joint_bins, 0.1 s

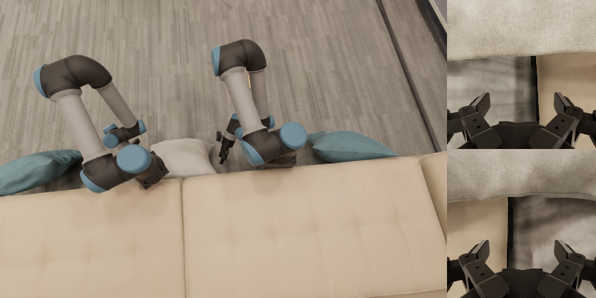R joints -249 -10 137 -177 -56 -78, 77 -29 135, -63 45 -63, 69 -4 -72, 85. L joints -104 -19 130 -150 -99 104, 103 457 136, -69 -37 -63, -68 4 73, 85. Camera -294 10 1534, 30 -5 -95, -15 -99 0

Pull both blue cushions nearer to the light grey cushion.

126 125 129 131 127 126 255 128 126 127 131 128 128 255
